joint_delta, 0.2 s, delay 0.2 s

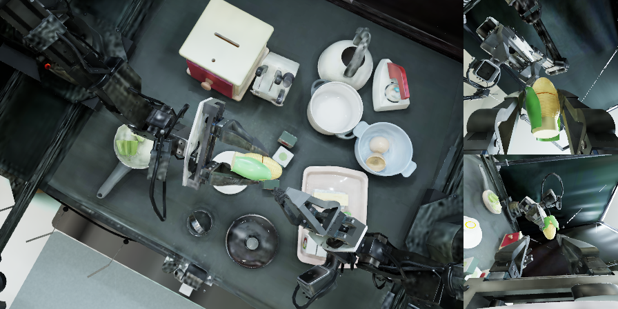R joints 28 4 58 34 -78 -99, -83 -70 223, 8 98 16, 8 -16 98, 60. L joints -16 8 48 -19 -70 45, -63 -3 245, 3 -98 20, 83 13 55, 40. Camera -114 17 717, 10 5 -99, 46 -89 0

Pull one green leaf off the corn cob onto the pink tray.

R490483393369773795499 L528458494617633207460
